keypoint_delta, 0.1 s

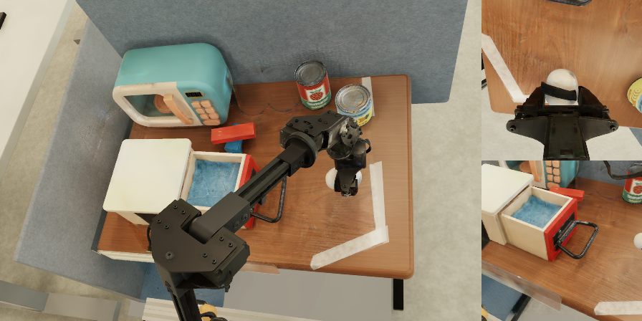R -26 685 320, 1 100 -1, 2 1 100, 45. Camera 744, -26 85 47, 96 29 0

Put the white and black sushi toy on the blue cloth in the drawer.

R463474504506500506496499497
